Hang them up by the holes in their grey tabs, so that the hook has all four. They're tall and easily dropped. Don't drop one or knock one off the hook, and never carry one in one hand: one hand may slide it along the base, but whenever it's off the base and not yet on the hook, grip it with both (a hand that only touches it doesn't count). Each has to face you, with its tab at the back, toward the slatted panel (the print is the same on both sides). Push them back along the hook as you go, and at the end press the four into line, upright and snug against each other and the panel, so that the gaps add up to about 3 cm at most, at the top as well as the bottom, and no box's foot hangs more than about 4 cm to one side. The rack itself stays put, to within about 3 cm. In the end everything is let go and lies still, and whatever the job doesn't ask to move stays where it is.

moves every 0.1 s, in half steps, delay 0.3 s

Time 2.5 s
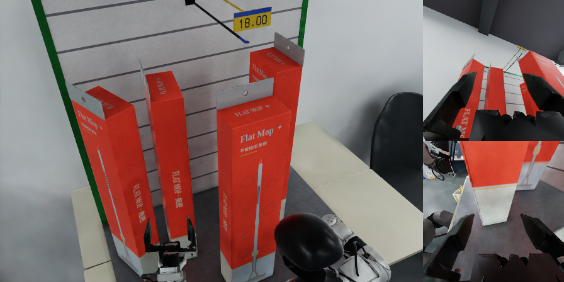C537 R548749437406526479479503598082e611734405 L473660391497408538600499506082e488743356

hold
hold
R483500495500502500500
R466500488
R459500484
R462504483
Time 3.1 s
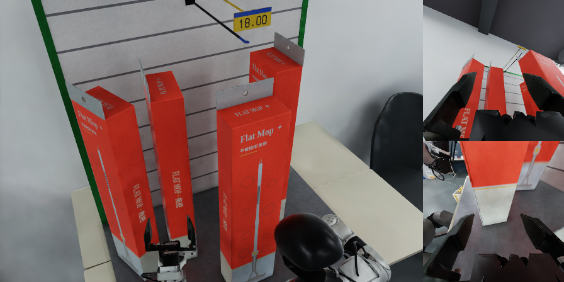C537 R548749437406526479479502598082e611734406 L473660392497408539600499506082e488743356

R464506494
R461506502
R462508498499492497500
R468510494499484497500
R465510484499472497500
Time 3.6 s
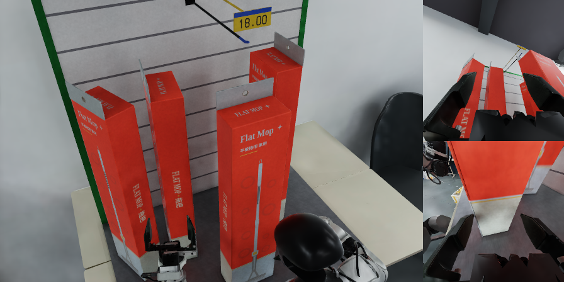C537 R540748435405525479479502598082e609735407 L473660392497408539600499506082e488743356

R464508477501466498500
R475510481501476498500
R491512490500488496500
R500510496
R499506497
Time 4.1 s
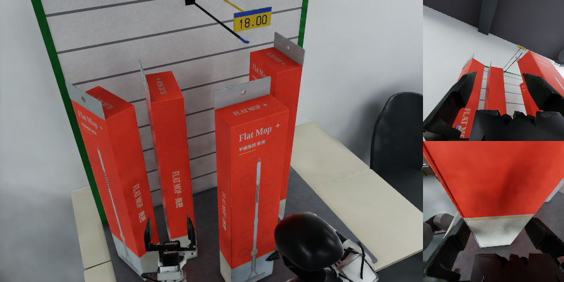C537 R532748433410524464463501593082e601735412 L473660392497408539600499506082e488743356

R499504497
R499504497
hold
hold
hold
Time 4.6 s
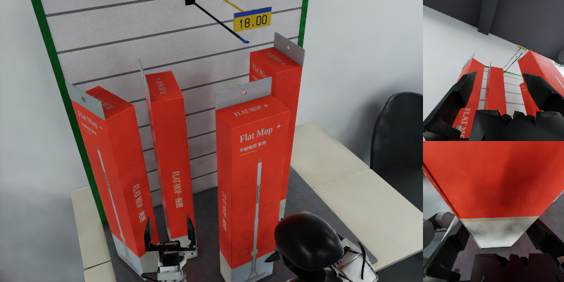C537 R532749432411526462461502592082e600735413 L473660392497408539600499506082e488743356

hold
R498500499500500500477 L506504507495508502500
R498502499500500500477 L513506516490516503500
R498502499500500500482 L530512533482534508500
R498502499500500500483 L542516545477548510500
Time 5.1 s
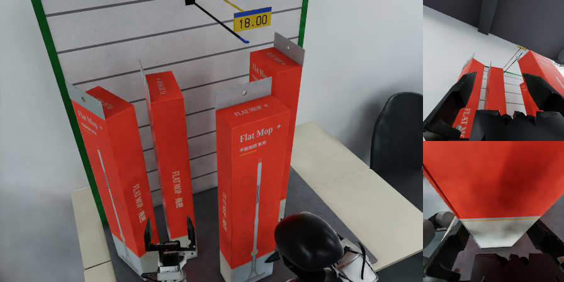C537 R532749432411526462461502592080e600735413 L473660392497408539600499506082e488743356

R500502500500500500484 L549522554472556510500
R500500500499500502484 L552522553470558510500
R500500500 L552524553470558512500
Re509490506 L551524550470558512500
Re509488506 L549524550472558510500
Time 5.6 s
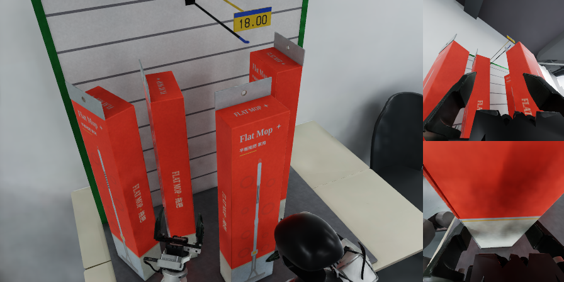C537 R532749432411526462461502592075e600735413 L481663400516415551597505478082e485740354

L548524547472558510500
L547524545472556510500
L544524541472554510500
L532518528480540507500
L520514521484528502500
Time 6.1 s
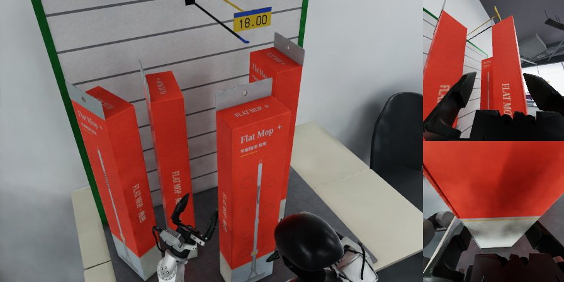C537 R532749432412526461460501592075e600734414 L493668411547430554578506438082e480734357

L508506507492514499500
L502496501498508499500
L498492495
L496490494
L496492494
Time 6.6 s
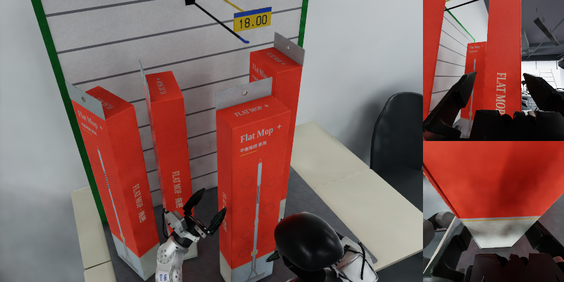C537 R532749432411525461461502592075e600734414 L500672417563440550561499421082e477729361

L496492494
L497492492
L498494495
L497494497
hold
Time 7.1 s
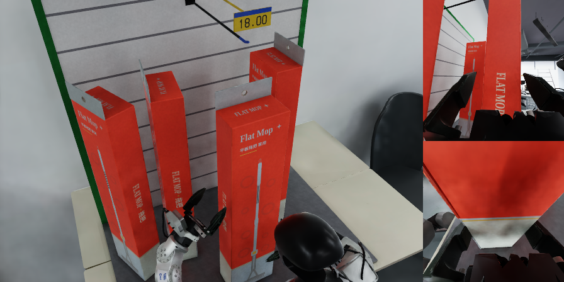C537 R532749432411525461461502592075e600734414 L500672417564440549560499420082e477729361

hold
hold
hold
L510500502
L518500503
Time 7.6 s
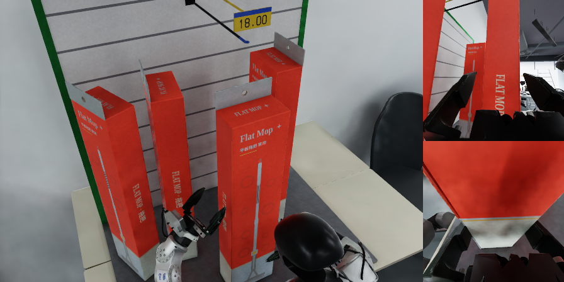C537 R532749432411525461461502592075e600734414 L499671416563440548560500420082e477729361

L529500507
L533502513
L531504525
L527504535
L526506532497510501500
L526508526497518501500
L533510520496528500500
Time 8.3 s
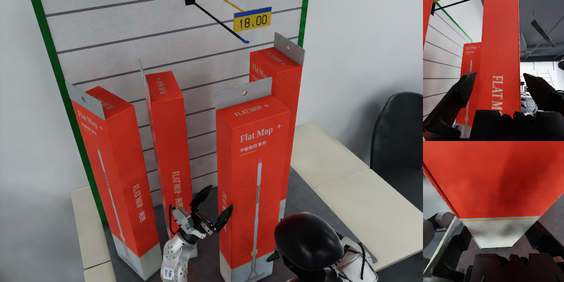C537 R532749432411525461461502592075e600734414 L505670418564439547559500420082e478729364

L542510519496536500500
L531510514496526500500
L517512511496512500500
L506510507
L505506504
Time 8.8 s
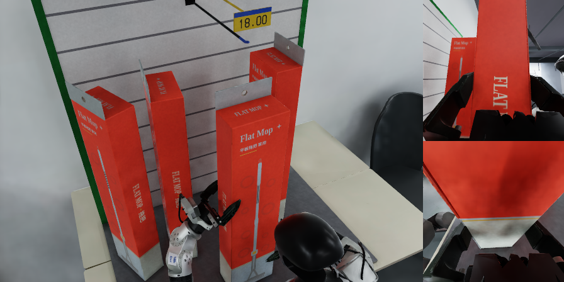C537 R532749432411525461461502592075e600734414 L511670422571439536545500411082e479728371

L505506504
L506504502
L504504501
hold
hold
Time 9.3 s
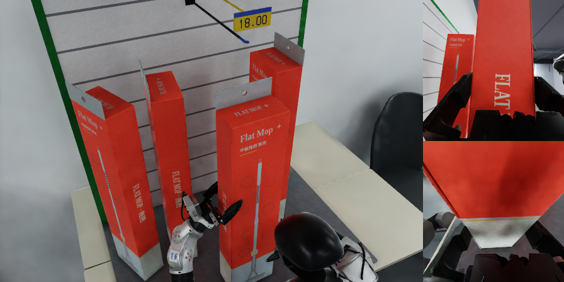C537 R532749432411525461461502592075e600734414 L512671423572439534542499409082e480728373

hold
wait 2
L500500500500500500477
L500500500500500500477
L500500500500502500482
L500500500500502500483
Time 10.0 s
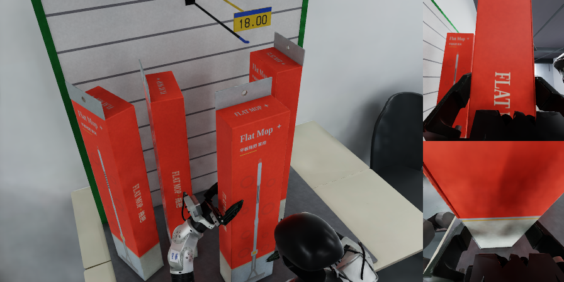C537 R532749432411525461461502592075e600734414 L512671423572439534542499409080e480728373

L500500500500500500484
L500500500500500500485
hold
R502486501 L503484499
R504470501 L507470499502500501490
R506440500 L508440497
R504410500502500505490 L506412490
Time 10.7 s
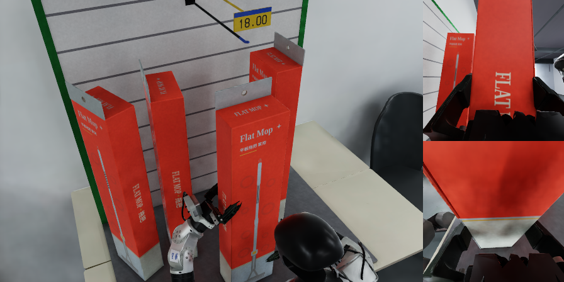C537 R532749432411526461461502592075e601733414 L512671423572439534542499409074e480727373

R501388498503500508490 L505392487507500499490
R503386499 L502388490504500495490
R504400501 L501404498
R503414503 L497418503502500494490e513444538
R500442504 L495446502e516466530
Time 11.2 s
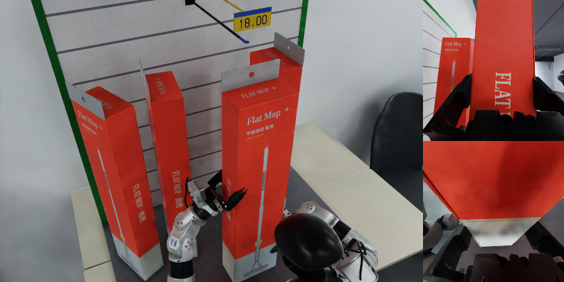C537 R534736432412528461460502592074e604728416 L516658423574442534542500409074e479719378

R499460502 L494464500
R497474501 L492480493
R497478501 L496482490505500498490
R497480503502500505490 L496484490506500496490
R497480503501500507490 L496484490505500498490
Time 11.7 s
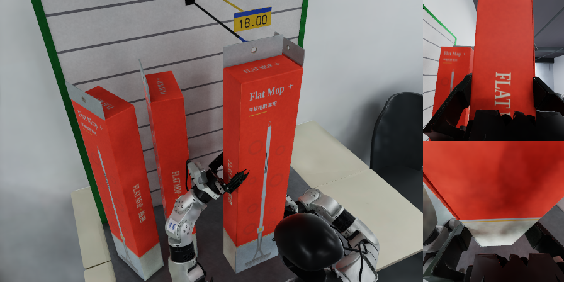C537 R535725433412528461460503592074e605722419 L516646425574442535542499409074e481709384

R497480503501500507490 L496484490505500498490
R497482503501500507490 L497486490
R497484501502500505490 L497488490505500498490
R497488501 L497490492
R497492501 L499494493
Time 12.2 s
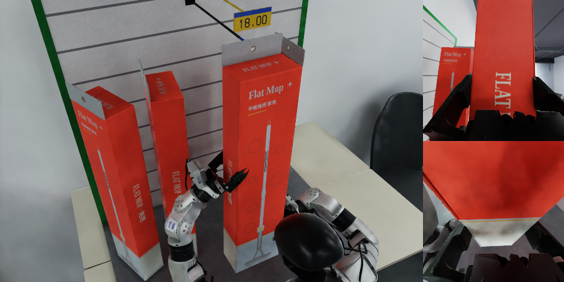C537 R535724433412528461460503592074e605721419 L516645425573442535542499409074e481709385

R498494499 L500496496
hold
hold
hold
hold
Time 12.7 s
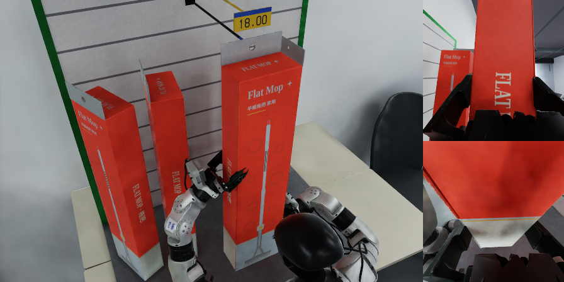C537 R535722433412526461460502592074e605721420 L516644424573440534542500409074e481708385

R495500507 L497500507
R492500514 L494500515
R490502524 L489502528
R488508530 L490508537
R491510529 L491508538
R493512523 L493510534
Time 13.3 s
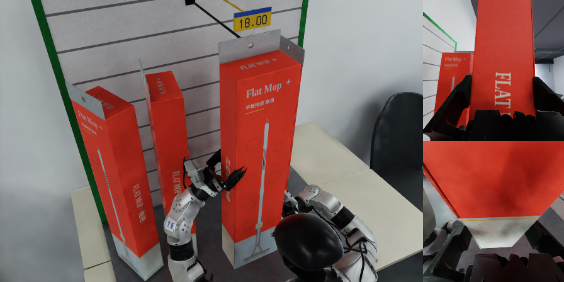C537 R534721434411525462460501592074e604720421 L514643424572439533543501410074e481707385

R497512518495500496490 L495510535494500500490
R497512518494500493490 L491510538492498499490
R495512517492500493490 L491510539490498498490
R495514517492500493490 L490510541489500500490
R496514516492500493490e493484508 L490512541487498499490
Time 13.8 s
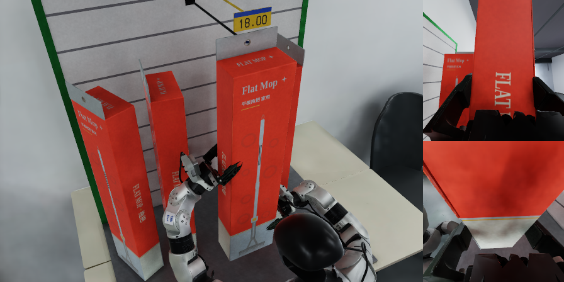C537 R531720440411524462461499592074e599719423 L513642428573439531542504409074e482705387

R497516512492500493490e495482507 L492512542486498497490
R500516504492498493490 L493514538486496497490
R502518501491498494490 L493514538486494497490
R503518497491498494490 L495514535486492499490
R505518493491498494490 L496514533486492499490
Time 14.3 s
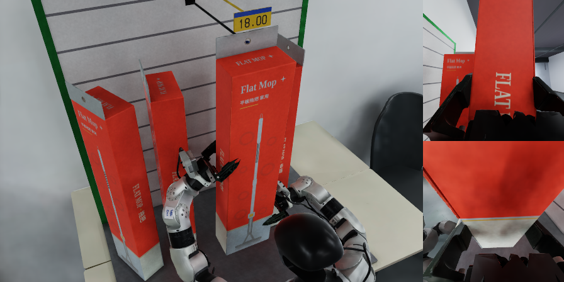C537 R529720444410525463462499592075e597717425 L512642431574439528539505408075e483702388

R504518491492498493490 L496514531486492499490
R504518491492498493490 L496514531486492499490
R505518493492496493490 L496514531486492499490
R505516493492498493490 L494512530487492499490
R503512497494498493490 L495510528488492497490
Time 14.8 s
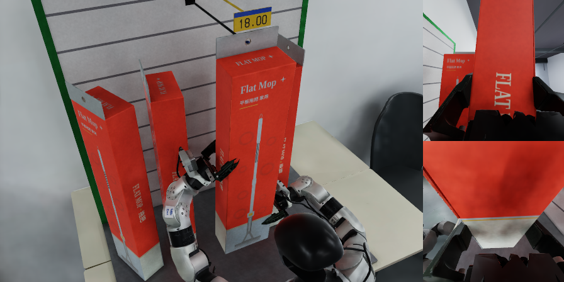C537 R529720445410524464462499593075e596716425 L511642431574439527538505408075e484702388

L496504511497494501490
R499496504508500501490
R499498504507502503490
R499496504506500502490
R499496504
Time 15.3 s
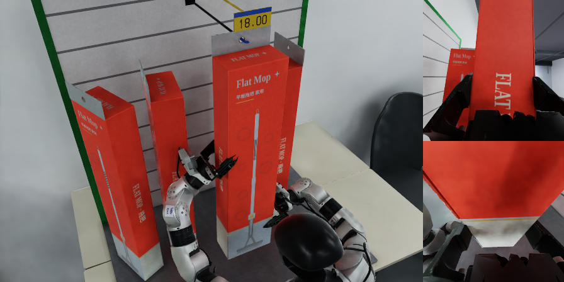C537 R530723443412525460460507591075e596717425 L511644436572440534540497408075e484702389

R501496503
hold
hold
R500498500502500501514 L500498500500500500514
R500498500502500501508 L500498500500500500508
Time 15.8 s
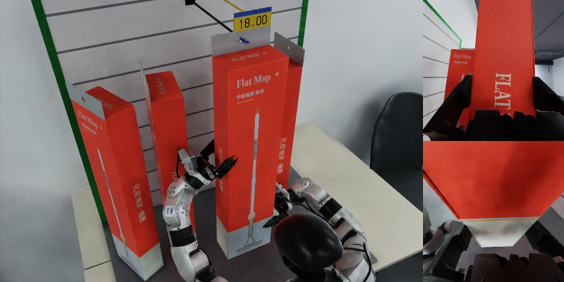C537 R530723443412526460460506592075e596717425 L511644436573440534541498409075e484702389

R500498500500500500506 L501500498499502497506
L508508497498508499500
R501504498 L508508497498508499500
R501504498 L508506497497508501500
R521498513496508499500 L491516490498498499500
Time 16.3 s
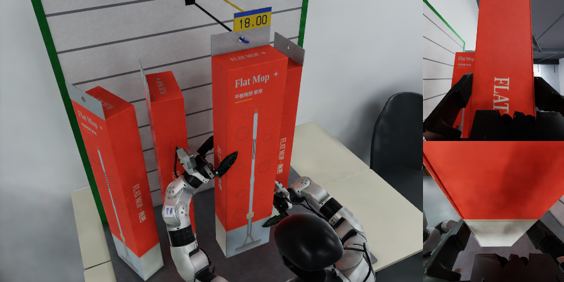C537 R530722444411526462461502592081e596716425 L509643436571440537545499411081e484702388

R539490526498518499500 L475528486498488499500
R566480550499530502500 L452540470502478501500
R577470565499538502500 L441542459506474502500
R566460539497530512500 L439560454497472507500
R548456504497518523500 L446572452488470513500
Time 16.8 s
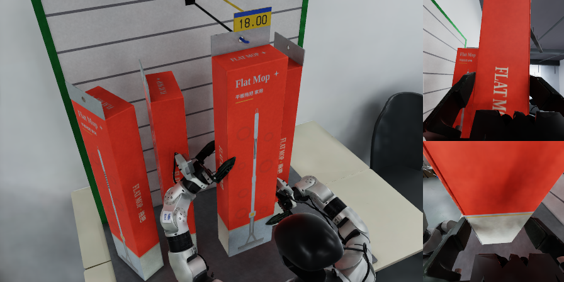C537 R535722447409527467467504594082e599716424 L507648435570441540547496412081e482706385

R533450477497508533500 L448590451480468518500
R532438470500508537500 L451600455475466518500
R533432472502508539500e545504462 L455608467475462520500
R533428472502508538500 L460606476477460521500
R529430477502508539500 L467614496476458523500
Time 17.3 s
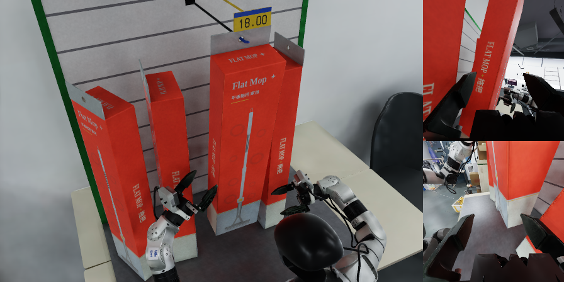C537 R547715451403515483483505598082e610715419 L493668428562453562566490426081e475718368

R528428479502508539500 L473614504475458525500
R526430483502510539500 L473622504473458524500
R526432484500510539500 L466626499471456525500
R528436483500510539500 L461628500470456527500
R530440484500510537500 L458626503470456527500
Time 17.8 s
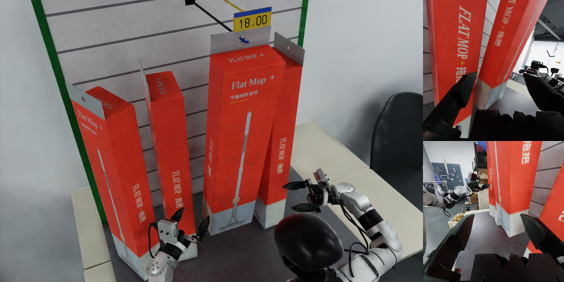C537 R553702446401489490489502599082e618717411 L486697426546478586585483450081e477728350

R531444482499510536500 L459630516468456526500
R530444484499510536500 L462636524464456525500
R528444483499510534500 L465632533464460525500
R527448485500510532500 L468630537465464523500
R522462489499506523500 L473600530472472517500
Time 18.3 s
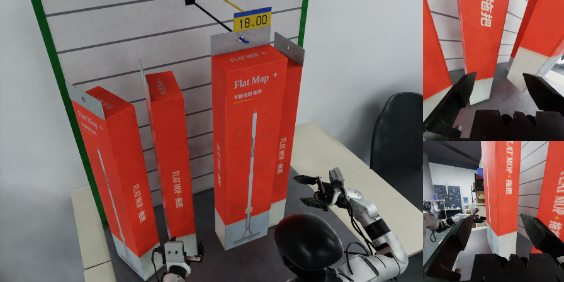C537 R559690442408462497496501600082e620722405 L479726428518506598598488483081e483735342

R515474495498504516500 L479578520478480513500
R508490501497504507500 L485542505487488510500
R504498501 L490522498493494506500
R503504503 L493508495496496505500
R501504503 L493506495
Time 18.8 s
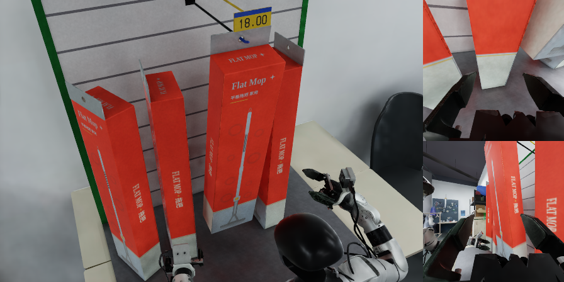C537 R563681440416445500500501600082e620725403 L475747435497526597600498504081e486740347

R503504503 L493504495
R503504503 L495500496
R501504503 L495500496
L494498498
L496498499
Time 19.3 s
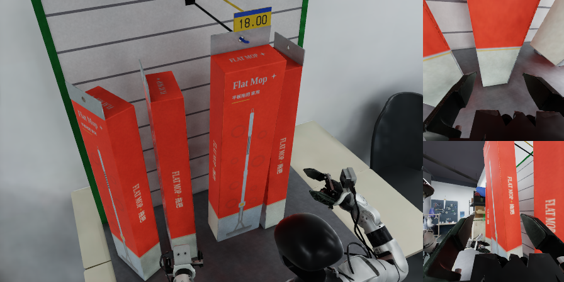C537 R564681440417444502501501600082e620725402 L474749435495528596600499506081e486740347

L496498499
hold
hold
hold
hold
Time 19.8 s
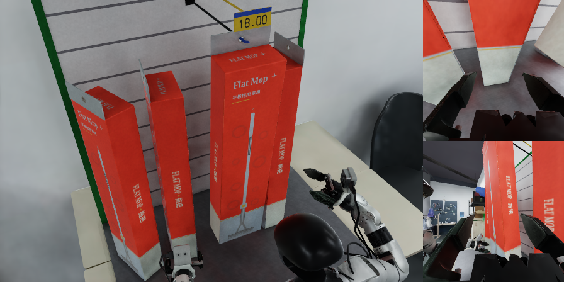C537 R564681440417444502502502600082e621725402 L474749435494529596600500506081e486740347

hold
hold
hold
hold
hold
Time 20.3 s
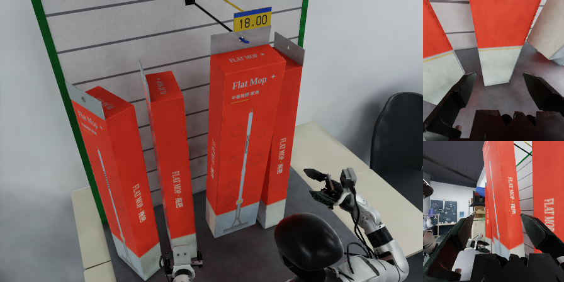C537 R564681440417444502502502600082e621725402 L474749435494529596600500507081e486740347

hold
hold
hold
hold
hold
